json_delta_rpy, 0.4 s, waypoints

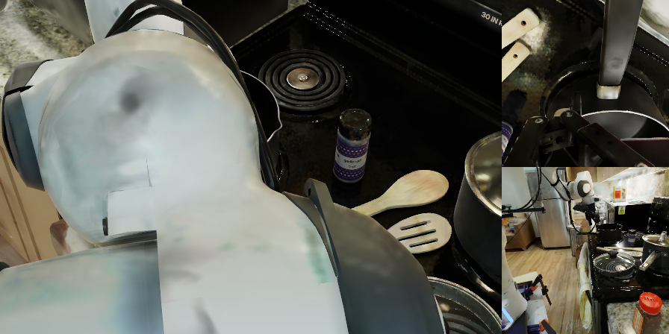R 595 300 136, 20 3 -98, -9 100 1, 77. Camera 28 8 832, 64 21 -74, 32 -95 0

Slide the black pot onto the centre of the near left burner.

{"arm": {"position": {"x": -1.4, "y": -2.2, "z": 99.0}, "rotation": {"roll": -0.5, "pitch": -3.3, "yaw": -0.2}, "grip": 1.00}}
